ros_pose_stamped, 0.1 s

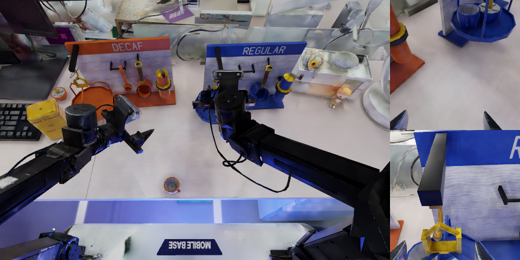R 429 -85 192, 95 8 -30, 8 -100 -3, 54. L 337 134 139, 61 -64 -47, -73 -69 0, 64. Camera 0 -5 716, 48 -2 -88, 1 -100 2
right_pose: {position: {x: 0.4291, y: -0.0847, z: 0.1919}, orientation: {x: -0.807, y: -0.022, z: -0.589, w: 0.034}}
right_gripper: {position: 0.0541}
left_pose: {position: {x: 0.3366, y: 0.1338, z: 0.1385}, orientation: {x: 0.787, y: -0.338, z: 0.473, w: 0.206}}
left_gripper: {position: 0.0639}

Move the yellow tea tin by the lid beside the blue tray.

right_pose: {position: {x: 0.4144, y: -0.0869, z: 0.2059}, orientation: {x: -0.802, y: -0.013, z: -0.596, w: 0.038}}
right_gripper: {position: 0.0547}
left_pose: {position: {x: 0.3239, y: 0.1887, z: 0.1624}, orientation: {x: 0.854, y: -0.250, z: 0.431, w: 0.152}}
left_gripper: {position: 0.0713}
